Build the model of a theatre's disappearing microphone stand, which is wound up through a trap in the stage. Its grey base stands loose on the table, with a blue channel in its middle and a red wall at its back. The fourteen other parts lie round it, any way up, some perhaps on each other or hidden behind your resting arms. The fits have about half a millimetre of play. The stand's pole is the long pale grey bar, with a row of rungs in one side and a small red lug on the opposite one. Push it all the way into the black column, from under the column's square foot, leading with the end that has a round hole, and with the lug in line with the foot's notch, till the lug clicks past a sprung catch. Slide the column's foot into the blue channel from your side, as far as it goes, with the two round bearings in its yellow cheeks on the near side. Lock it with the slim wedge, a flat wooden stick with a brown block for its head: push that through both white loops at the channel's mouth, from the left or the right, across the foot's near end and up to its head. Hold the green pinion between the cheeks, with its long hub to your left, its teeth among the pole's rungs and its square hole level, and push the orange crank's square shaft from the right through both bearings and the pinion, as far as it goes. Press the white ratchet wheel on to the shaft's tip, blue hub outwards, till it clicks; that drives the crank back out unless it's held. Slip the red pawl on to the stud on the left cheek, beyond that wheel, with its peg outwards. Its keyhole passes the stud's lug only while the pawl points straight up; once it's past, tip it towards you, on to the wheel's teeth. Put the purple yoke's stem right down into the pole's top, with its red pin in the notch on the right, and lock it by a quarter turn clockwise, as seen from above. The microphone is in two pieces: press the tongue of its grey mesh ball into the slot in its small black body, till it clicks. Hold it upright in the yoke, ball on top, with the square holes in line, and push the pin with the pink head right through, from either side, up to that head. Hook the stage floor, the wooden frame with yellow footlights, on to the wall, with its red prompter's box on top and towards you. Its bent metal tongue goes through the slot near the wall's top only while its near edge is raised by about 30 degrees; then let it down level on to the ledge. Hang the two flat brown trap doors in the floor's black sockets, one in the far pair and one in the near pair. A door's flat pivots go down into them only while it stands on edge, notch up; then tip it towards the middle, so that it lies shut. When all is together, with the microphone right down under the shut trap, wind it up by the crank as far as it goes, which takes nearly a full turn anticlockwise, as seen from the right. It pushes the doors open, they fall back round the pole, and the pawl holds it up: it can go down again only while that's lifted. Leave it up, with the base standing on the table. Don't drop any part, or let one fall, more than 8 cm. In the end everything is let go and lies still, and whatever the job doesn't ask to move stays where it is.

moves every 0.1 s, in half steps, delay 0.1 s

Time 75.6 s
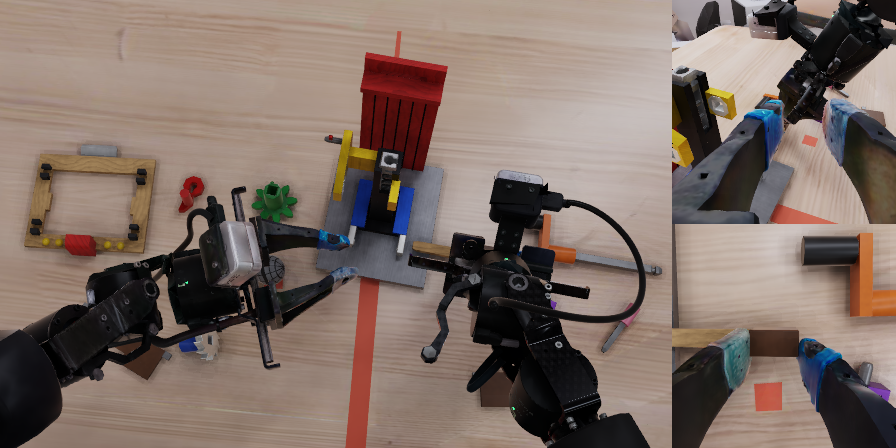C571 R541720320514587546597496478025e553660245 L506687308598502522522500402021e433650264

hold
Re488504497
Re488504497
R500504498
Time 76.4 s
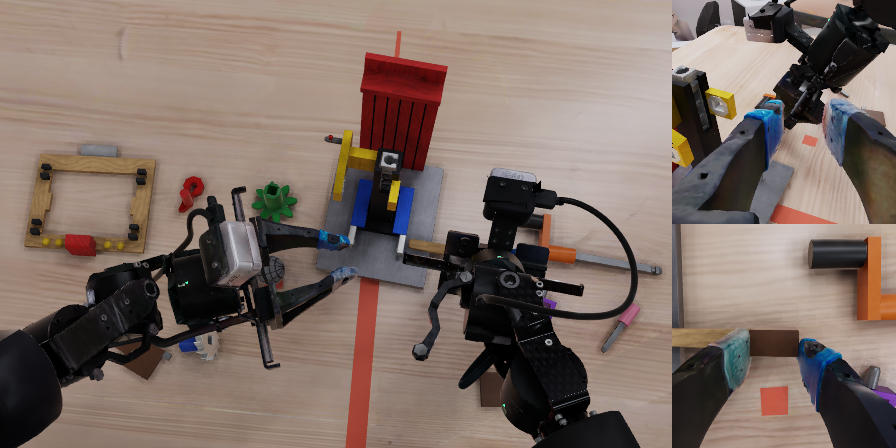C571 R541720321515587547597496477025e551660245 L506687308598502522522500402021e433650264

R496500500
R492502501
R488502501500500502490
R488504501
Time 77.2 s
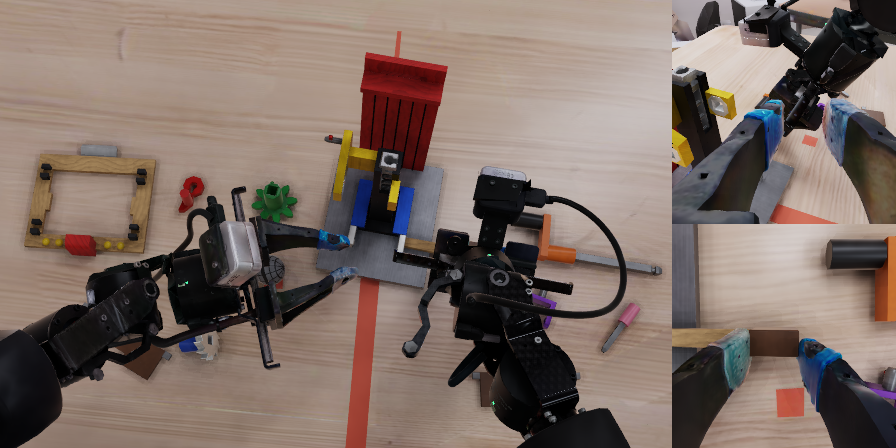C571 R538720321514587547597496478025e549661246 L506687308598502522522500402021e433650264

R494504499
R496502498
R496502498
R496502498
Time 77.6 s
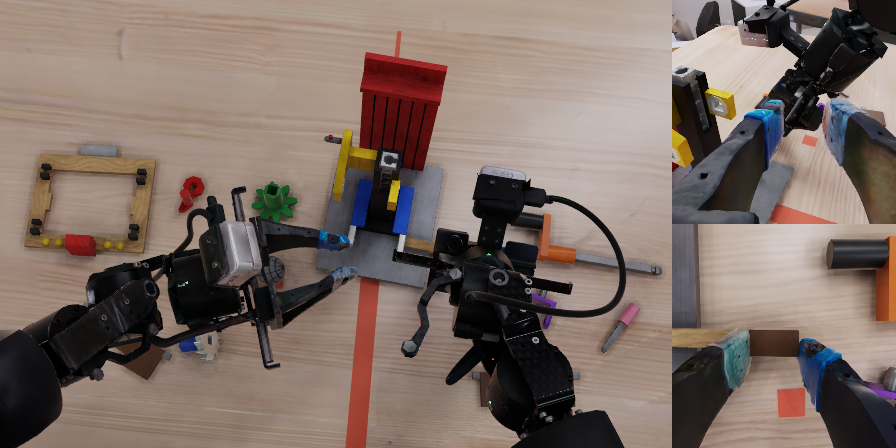C571 R538720321514587547597497477025e548661245 L506687308598502522522500402021e433650264

R496502498
R498502498
hold
hold
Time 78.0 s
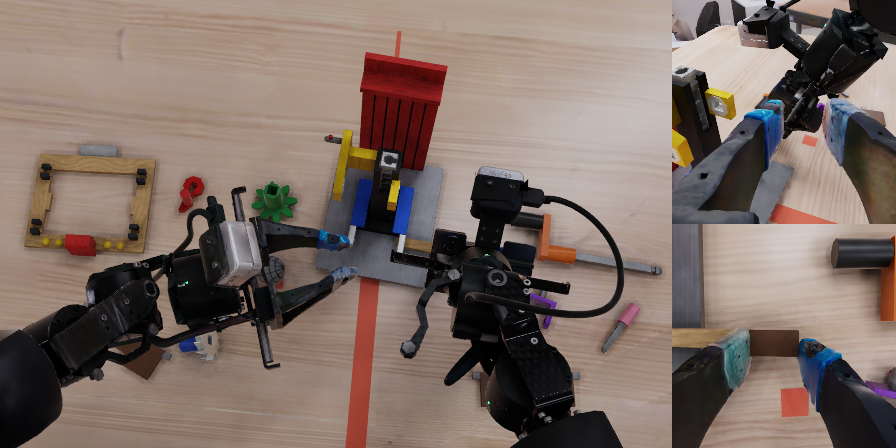C571 R538720321513587547597497478025e547661246 L506687308598502522522500402021e433650264

R490502501
R480502502
R476500504
R472500505
R466500505
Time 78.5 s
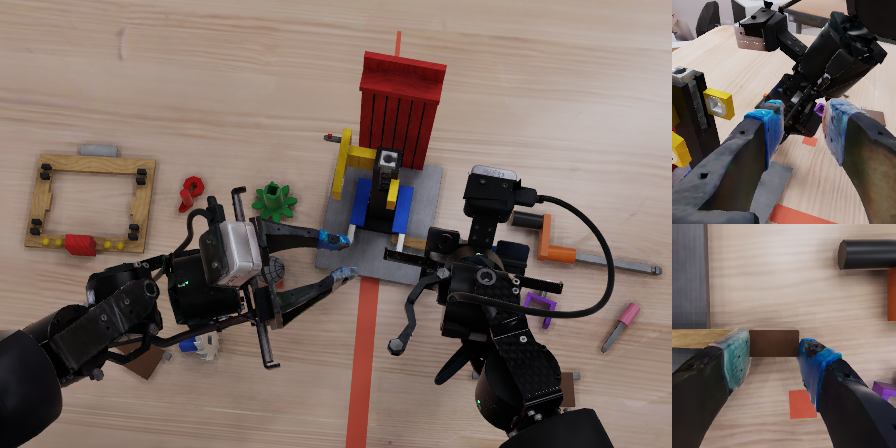C571 R535720322514587547597497477025e545661246 L506687308598502522522500402021e433650264

R468500505500498502490
R484500504
R486500503
R484500504
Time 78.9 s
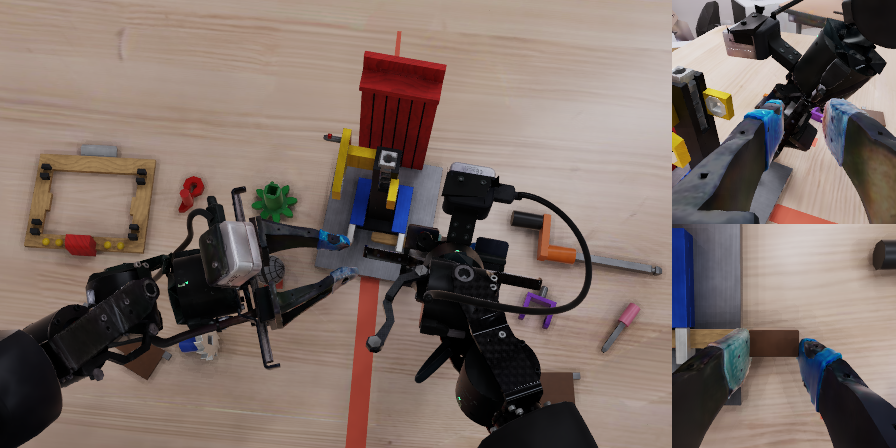C571 R531720323514587548597497477025e543661247 L506687308598502522522500402021e433650264

R480500504
R480500502
R480500502
R476500504500498504490
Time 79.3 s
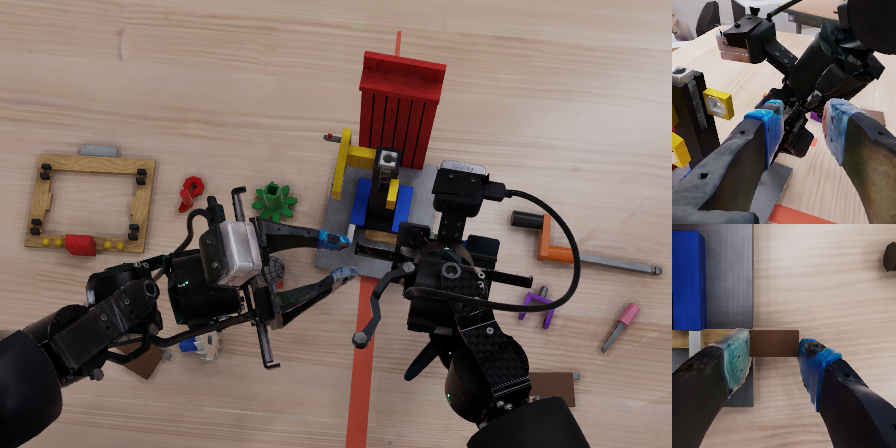C571 R529720323515587548597496476025e542661248 L506687308598502522522500402021e433650264

R478500504
R484500502
R488500501
R488500501
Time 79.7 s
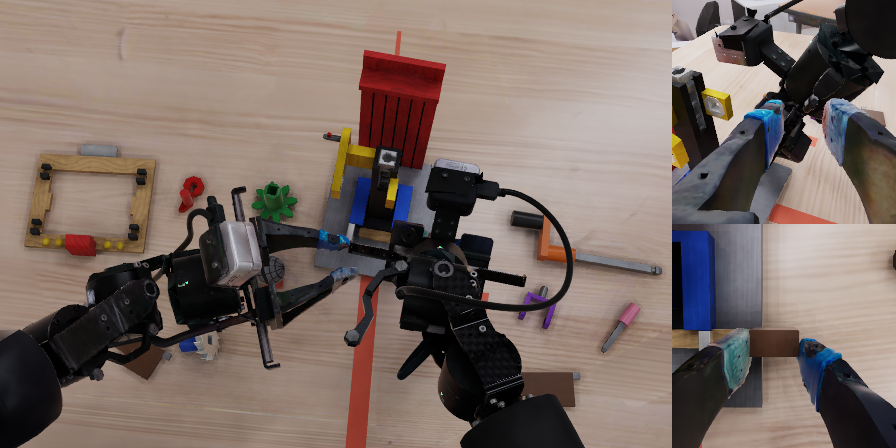C571 R528720324514586548597497477025e541661249 L506687308598502522522500402021e433650264

R488500501
R488500501
R488500501
R488500501
R488500501
R494500499498498502514
R500500500500500500509
R500500500500500500506
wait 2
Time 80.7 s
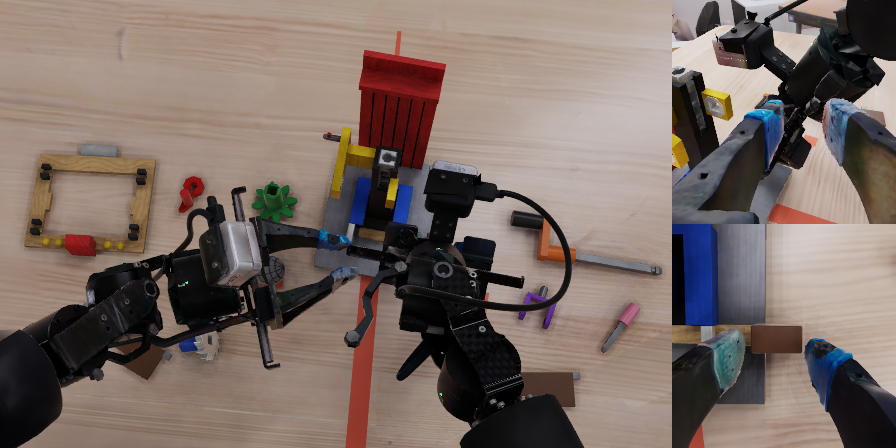C571 R527721323514587548597497477034e541661249 L506687308598502522522500402021e432649264

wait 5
L493498507497498506500
L487496513493496515500
L475492527491492527500
L466492538488490535500
L458498544486488542500
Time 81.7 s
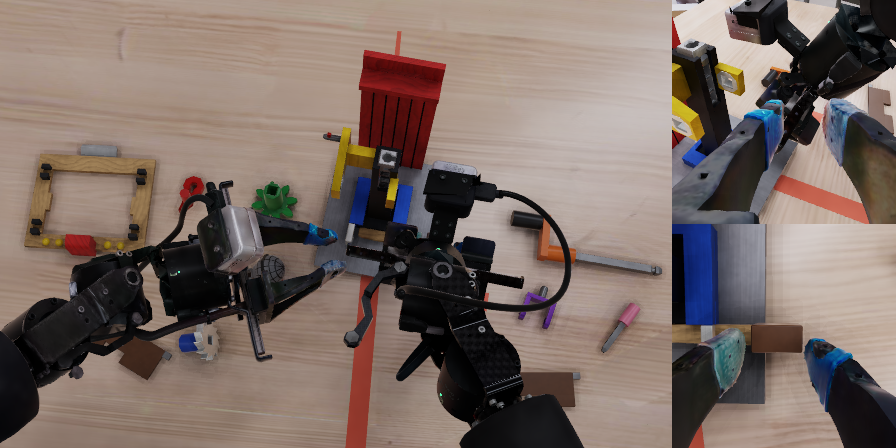C571 R527721323514587548597497477033e541661249 L502689310595519525526496404021e428646264

L457504549487486546500
L459516548485486546500e487466525
L459522550485486546500e499472534
L457538549483488550500
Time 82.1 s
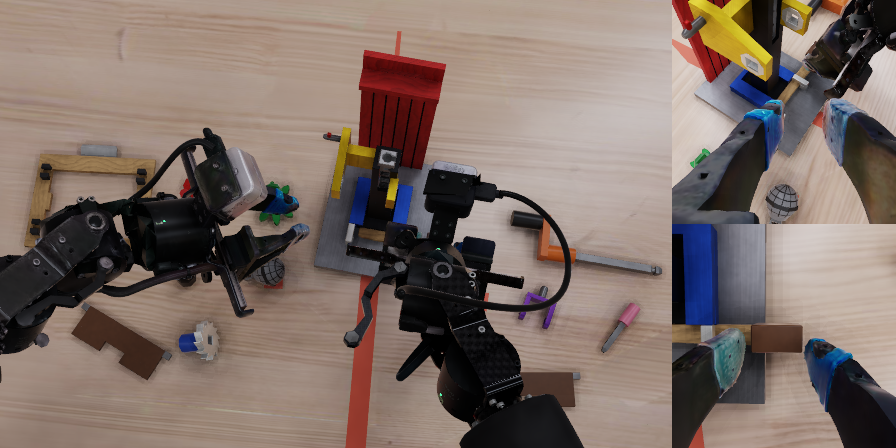C571 R527721323514587548597497477033e541661249 L492694320578556529538494408021e425640267

L455546551485488550500
L461554548485488546500
L464556544486488542500
L477544532491490529500
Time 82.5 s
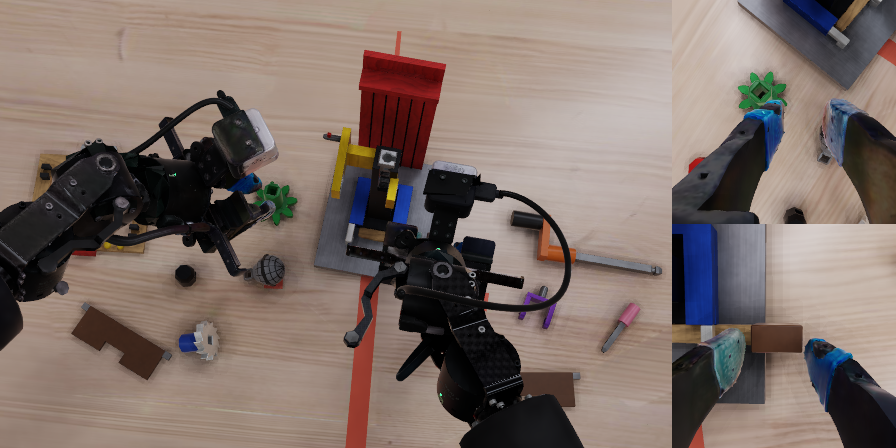C571 R527721323514587548597497477033e541661249 L482705329551582526547498412021e429639274

L484532524494492519500
L493518513497496508500
L499506506
hold
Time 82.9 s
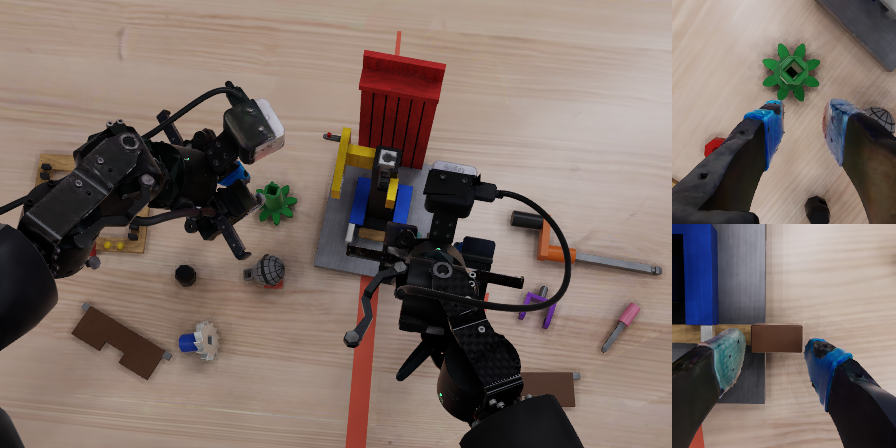C571 R527721323514587548597497477033e541661249 L480710332544586525551499414021e434640277

hold
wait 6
R500494496
R497486492
R503470486500498502500
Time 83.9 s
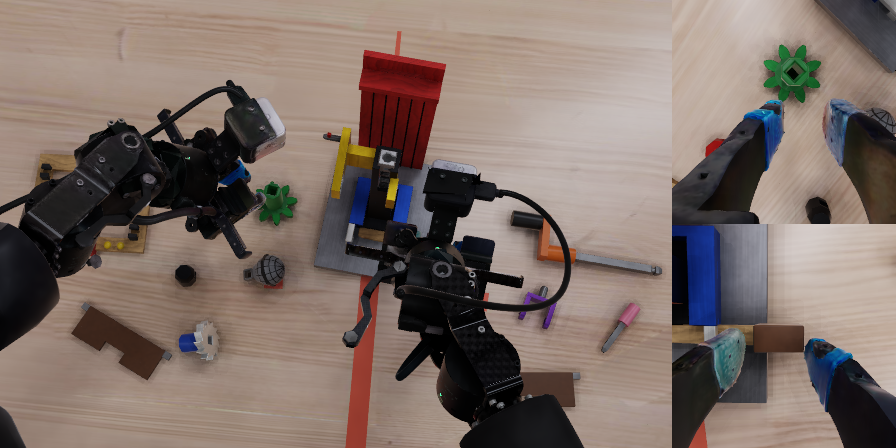C571 R527719323513587548597498477033e542661247 L480710332544586525550500414021e434640277

R510460479500496502500
R532456483505492512500
R549458487508488521500
R568474493511484531466e557494450
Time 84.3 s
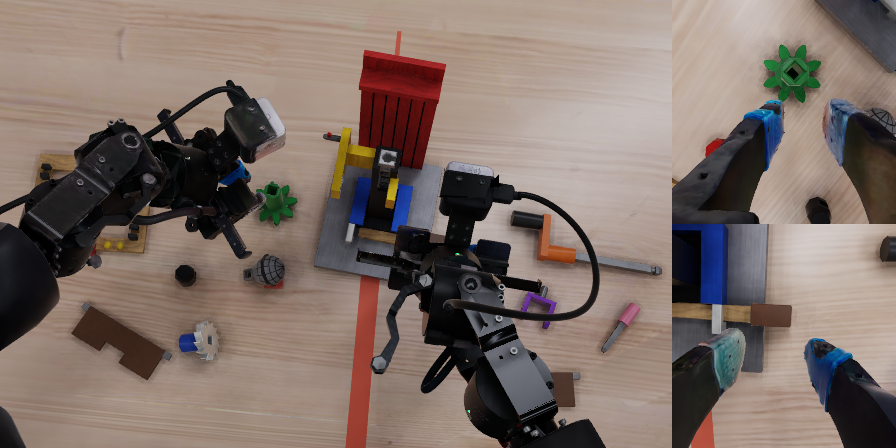C571 R531712319503587550598507483033e549661242 L480710332544586525550500414021e434640277

R568486501514478539466e552488460
R547510505514478541481
R525530511514480541500
R493548509510482537500
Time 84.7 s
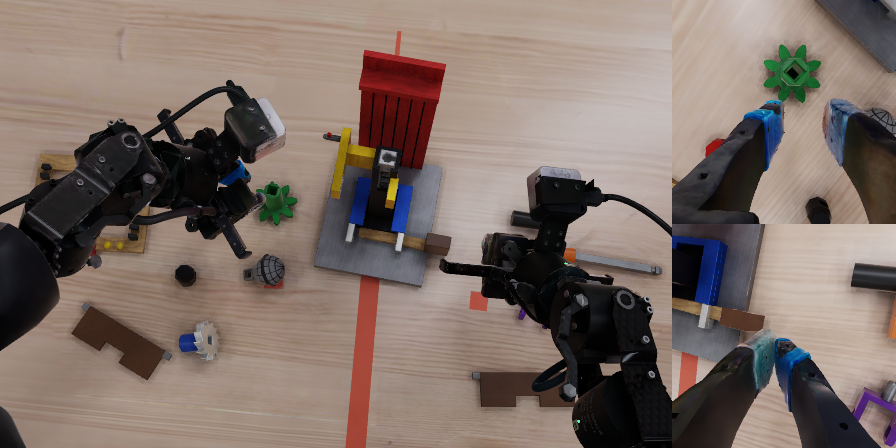C571 R538713320468577555593537502000e557659239 L480710332544586525550500414021e434640277

R475552515507484533500
R471542513504488524500
R473532509501494514500
R484516506503496506500
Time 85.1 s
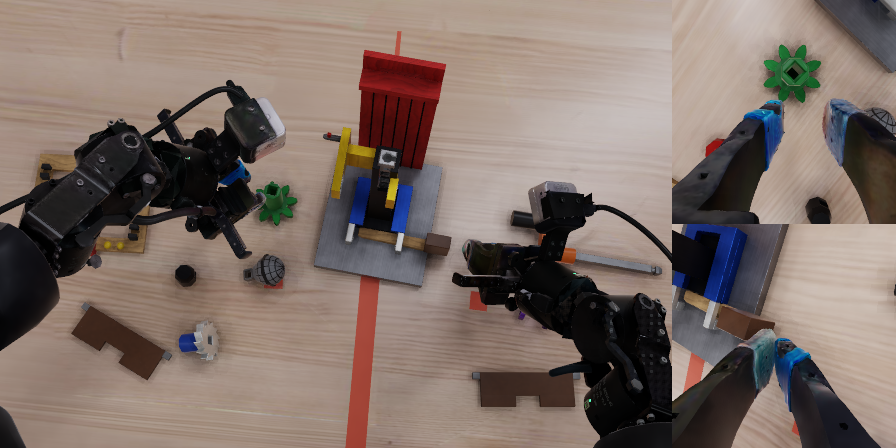C571 R534721323451567556584553511000e556659245 L480710332544586525550500414021e434640277

R494504501
hold
hold
hold
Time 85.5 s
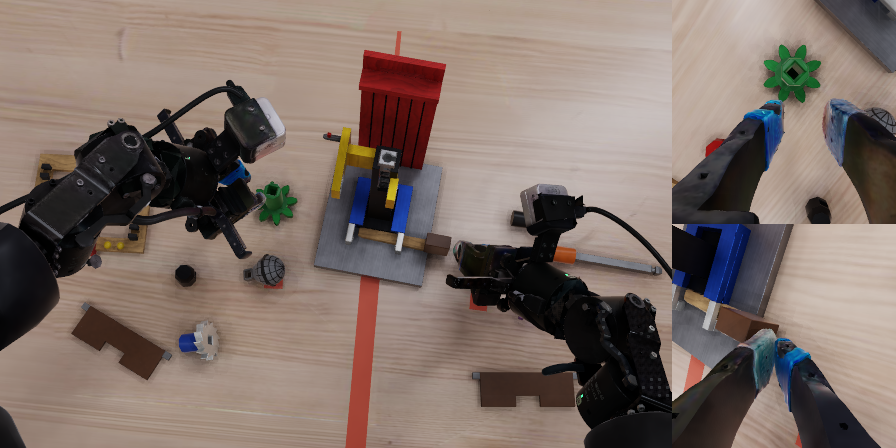C571 R533722323450566555584554512000e555659247 L480710332544586525550500414021e434640277

R490500503
R482500506
R477498506
R477498508
R486498505
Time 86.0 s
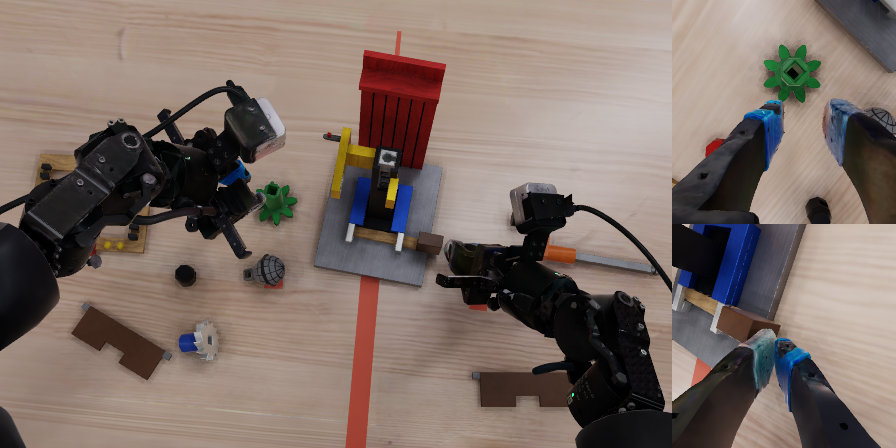C571 R530722323449566555584553512000e554659247 L480710332544586525550500414021e434640277

R486496505
R487496507
R482498506
R488498505
